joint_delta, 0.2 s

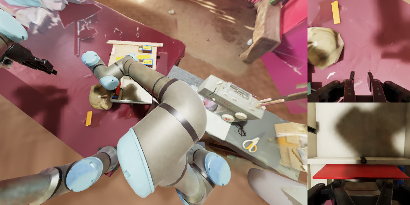R joints 129 -44 69 -115 -90 -46, 508 282 39, 0 1 -100, -100 8 0, 68. L joints 106 -77 89 -102 -90 21, 519 586 236, 0 0 -100, 7 100 0, 30. Camera 180 -2 680, 30 -3 -95, -3 -100 2

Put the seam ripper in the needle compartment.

R500507506487499500491 L500500500500500500499
